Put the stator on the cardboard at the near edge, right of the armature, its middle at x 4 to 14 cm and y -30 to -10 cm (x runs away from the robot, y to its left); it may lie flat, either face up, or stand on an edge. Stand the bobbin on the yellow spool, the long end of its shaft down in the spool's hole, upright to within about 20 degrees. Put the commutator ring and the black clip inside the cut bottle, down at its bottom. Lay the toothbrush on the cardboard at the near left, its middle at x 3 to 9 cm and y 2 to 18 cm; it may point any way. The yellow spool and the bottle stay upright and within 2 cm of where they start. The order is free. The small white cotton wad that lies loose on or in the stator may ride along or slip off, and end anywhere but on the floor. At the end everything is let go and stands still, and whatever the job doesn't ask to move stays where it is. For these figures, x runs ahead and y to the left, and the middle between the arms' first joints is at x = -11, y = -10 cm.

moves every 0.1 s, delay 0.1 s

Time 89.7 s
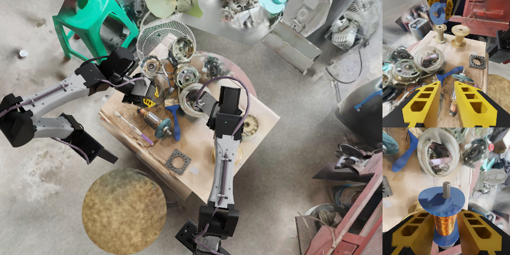C578 R528788320500593536563472573032 L472790333577558473468499405022

R493451489525504521490
R493448488526504521490
R492448488526504522490
R491448487525503522490
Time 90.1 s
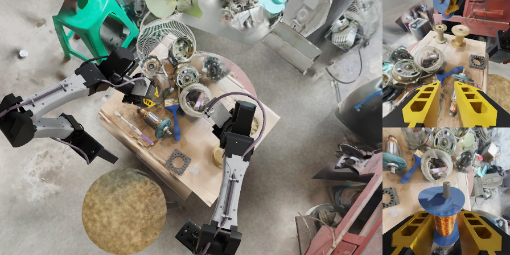C578 R529783316487584553573473562032 L472790333577558473468499405022

R491449487525502522490
R490450486525502522490
R490451485525501523490
R490452482525501523490
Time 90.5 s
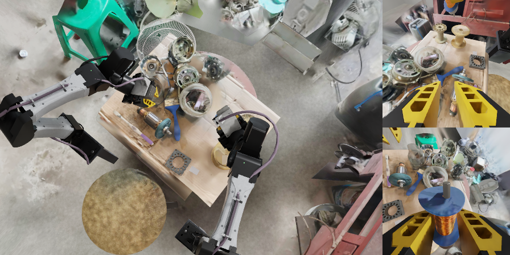C578 R531777312477569569583477551032 L472790333577558473468499405022

R490452481525500523490
R490454478525500523490
R490456476524499523490
R491461471523499523490
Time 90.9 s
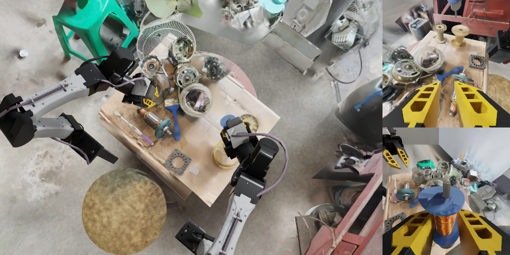C578 R533772308471547584591485540032 L472790333577558473468499405022

R492465469522498523490
R489469476516497517490
R488478480512495514490
R489482484512495510490
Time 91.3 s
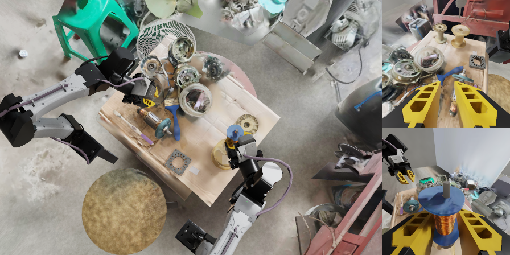C578 R535770301469526591594497533032 L472790333577558473468499405022

R492485483512496509490
R493486485511497507490
R492482488509497505490
R491481492507496502490
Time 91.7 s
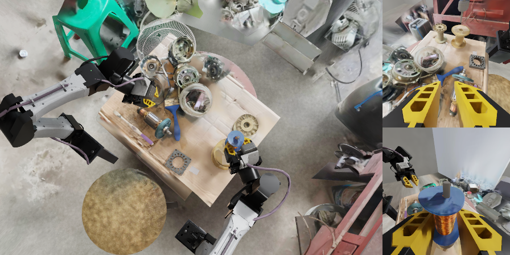C578 R535773298467516593595504532032 L472790333577558473468499405022

R492481494507496499490
R493482496508497497490
R494484496507497497490
R495485497506497497490
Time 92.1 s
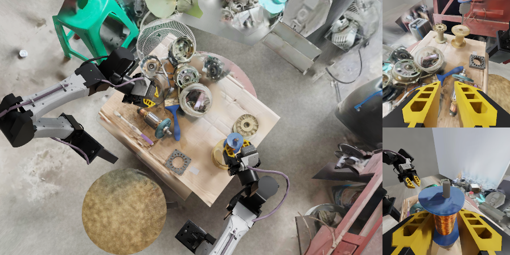C578 R534774297466514593594507533032 L472790333577558473468499405022

R495484497506497497490
R496483498507498496490
R496482498507498496490
R496482498506498497490
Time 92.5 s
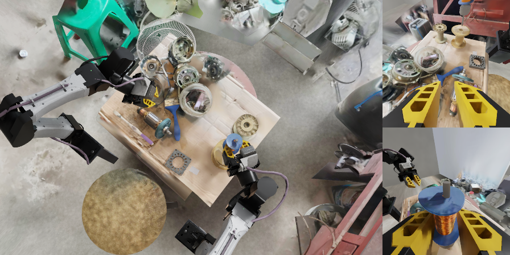C578 R534775296466514593594507533032 L472790333577558473468499405022

R497482498506498497490
R497481498506498497490
R497481498506498497490
R497480499506498497490
R497480499506498497490
R497480499506498497490
R497480499506498497490
R497481499506498496490
R497482499506498497490
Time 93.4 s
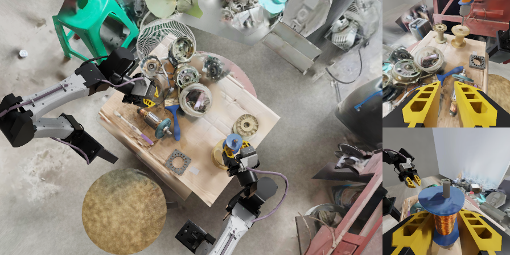C578 R534775296466514593594507533032 L472790333577558473468499405022

R497483499505498497490
R498484498504498497490
R498485498504499497490
R498485499504499497490
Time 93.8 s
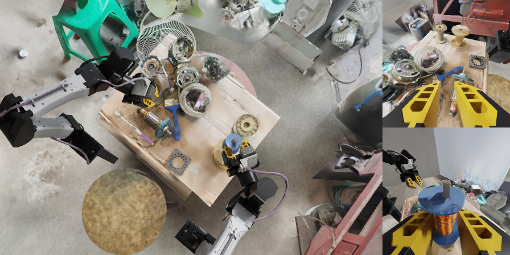C578 R533774296465513593594506535032 L472790333577558473468499405022

R499485499504499497490
R499485499504499497490
R499485499504499497490
R499485499504499497490
R499485499504500497490
R499485499504500497490
R500486500504500497490
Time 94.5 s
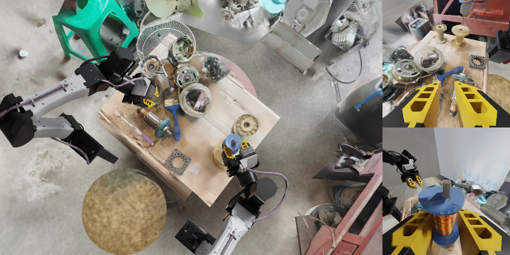C578 R533774296465512593594506535032 L472790333577558473468499405022

R500488500503500497490
R500489500503500497490
R500489501503500497490
R500491500503500498490
R500494500503500498490
R500497499503500498490
R499501499
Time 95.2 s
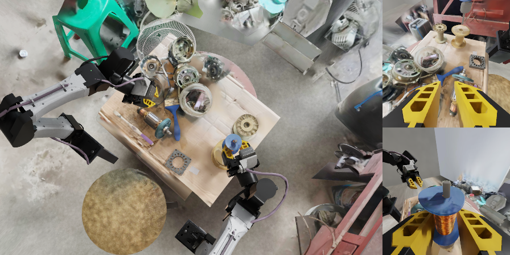C578 R533772296465511593594504535032 L472790333577558473468499405022

R499506498
R499509498
R499510498
R500510499
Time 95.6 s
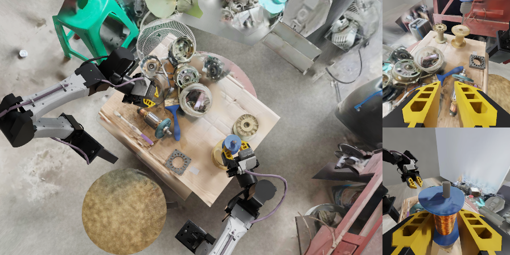C578 R533773295465510593594502535032 L472790333577558473468499405022

R500512499
R501513500
R501512500
R501513500
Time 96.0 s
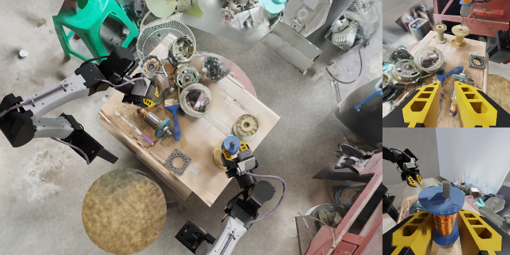C578 R532775295465509593594501535032 L472790333577558473468499405022

R500513499
R500513499
R500513499
R500512500
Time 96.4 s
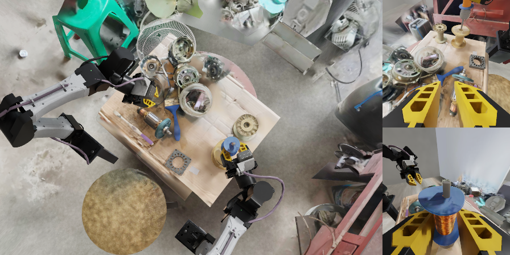C578 R532778295465509593594502535032 L472790333577558473468499405022

R501512500
R500513499
R500513499
R500513499
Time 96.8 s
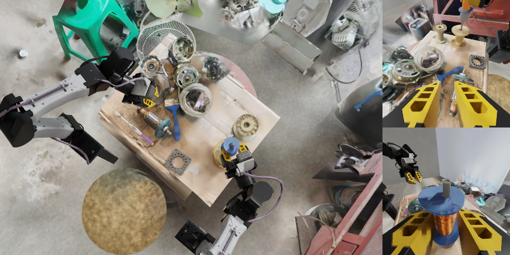C578 R532780295465509593594501535032 L472790333577558473468499405022

R501513499
R500513499
R500513499
R500513499
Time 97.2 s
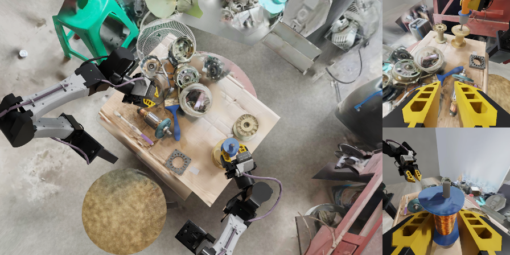C578 R533783295465509593594502535032 L472790333577558473468499405022

R500513499
R500513499
R500513499
R500513499
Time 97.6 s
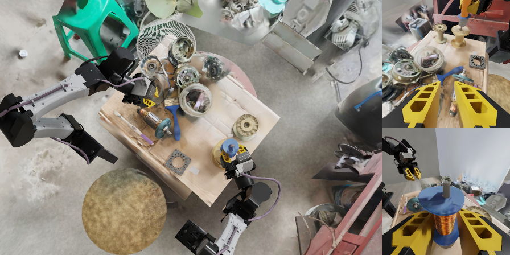C578 R533785295465509593594502535032 L472790333577558473468499405022

R499513499
R499513498
R499514498
R500513499
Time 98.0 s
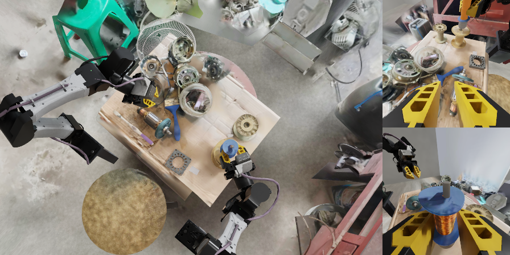C578 R532788294465509593594501535032 L472790333577558473468499405022

R500514499
R500514498
R499513498
R499512498
